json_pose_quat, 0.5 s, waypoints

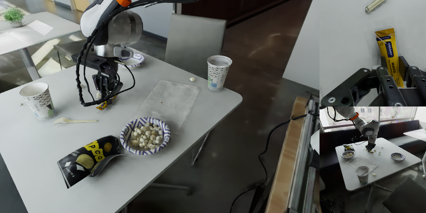R 701 156 21, -3 31 -95, 100 2 -2, 24. Camera 159 533 482, 48 -62 -62, -81 -59 -3
{"arm": {"position": [0.701, 0.156, 0.021], "rotation": [0.118, -0.692, -0.705, -0.102], "gripper": 0.024}}

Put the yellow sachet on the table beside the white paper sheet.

{"arm": {"position": [0.705, 0.156, 0.014], "rotation": [0.113, -0.693, -0.704, -0.109], "gripper": 0.040}}
